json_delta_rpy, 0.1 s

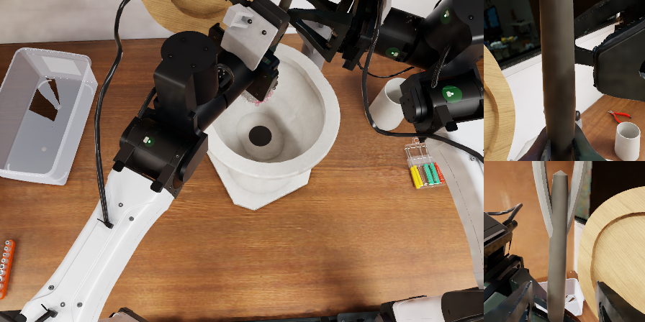R 390 -43 512, 35 93 11, 94 -35 -4, 44. L 397 -19 460, 75 -66 -8, -66 -74 -14, 12. Camera 21 54 901, 38 -3 -92, -5 -100 1

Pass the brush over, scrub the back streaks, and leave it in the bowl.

{"right": {"position": {"x": 1.9, "y": 7.2, "z": 0.5}, "rotation": {"roll": 0.0, "pitch": 0.0, "yaw": 0.7}, "grip": 0.44}, "left": {"grip": 0.00}}
